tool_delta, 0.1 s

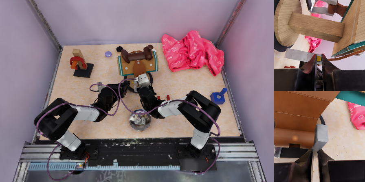R 34 864 519, -8 28 96, 95 -28 16, 8. L -80 819 508, 34 23 91, -4 -96 26, 6. Camera 951, -3 87 49, 100 3 0

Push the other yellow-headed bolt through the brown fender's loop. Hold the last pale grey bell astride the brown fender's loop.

R500500500500500500492 L490501505500499500499
